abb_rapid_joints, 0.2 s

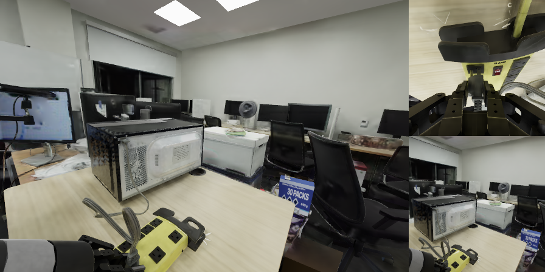R joints -268 -78 145 -152 -44 94, 326 -314 80, 72 9 -69, 1 99 14, 22. Camera 223 -531 376, 80 56 -22, 59 -81 6
MoveAbsJ [-267.5,-78.4,145.0,-152.1,-43.8,94.4], vmax, fine, tool0;
g_MoveTo 21.6;

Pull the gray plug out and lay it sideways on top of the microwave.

MoveAbsJ [-267.6,-79.9,144.4,-150.2,-43.8,94.3], vmax, fine, tool0;
g_MoveTo 0.2;
